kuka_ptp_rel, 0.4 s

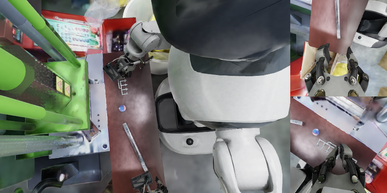R joints -108 -87 82 -134 -83 -24 68, 315 -114 70, 54 39 -75, 57 -82 -2, 4. L joints 92 31 -48 -126 43 -20 8, 215 337 107, 15 -44 -88, -95 -31 0, 49. Camera 217 159 937, -2 -20 -98, -100 10 0

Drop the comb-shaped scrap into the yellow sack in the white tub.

R: PTP_REL {A1 -2.19, A2 13.20, A3 20.31, A4 -0.23, A5 26.49, A6 -10.35, A7 7.57}
R: GRIP(0.0)
L: GRIP(50.5)
